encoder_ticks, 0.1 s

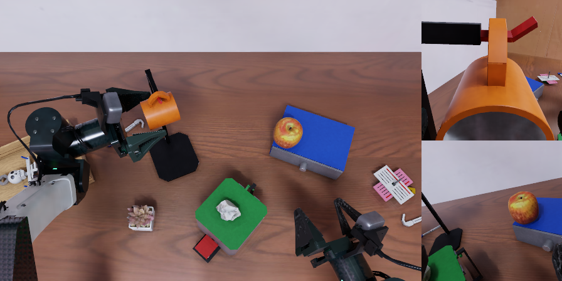R joints -2 2 2 -4 -21 18, 233 -202 185, 94 32 -6, 29 -90 -34, 96. L joints 2 102 49 57 71 -6, 408 114 248, 38 -92 1, -92 -38 1, 85. Camera 74 -4 803, 44 1 -90, 0 -100 -1
2030,2076,2071,2007,1810,2256,96,2073,3208,2608,2700,2853,1981,85

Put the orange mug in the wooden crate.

2030,2076,2071,2007,1810,2256,96,2072,3208,2608,2700,2853,1981,80
